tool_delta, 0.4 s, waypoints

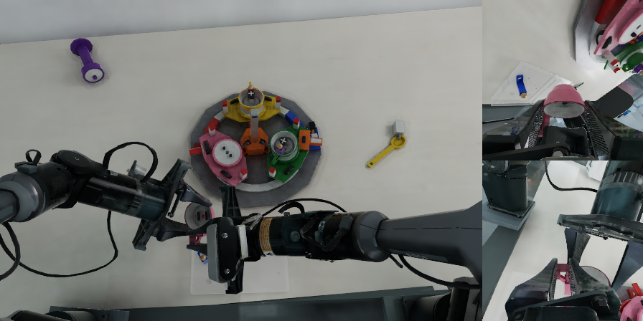R -99 579 133, -88 47 9, -7 -30 95, 16. L -104 592 179, 70 71 -4, 51 -47 71, 55. Camera 695, -4 90 43, 100 4 0

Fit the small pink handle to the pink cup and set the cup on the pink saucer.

R507500499500502499484 L501500499500500500460
